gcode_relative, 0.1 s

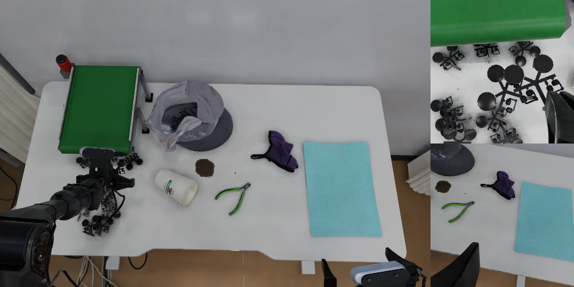R 90 -286 355, 75 9 -66, 16 -99 5, 125. L 329 278 169, 49 -3 -87, -8 -100 0, 4. Camera 43 -4 1116, 37 0 -93, 0 -100 -1

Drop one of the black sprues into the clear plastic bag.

T2 G91 G1 X11.2 Y-9.6 Z9.3 A-0.2 B-0.2 C-1.1 S0.0
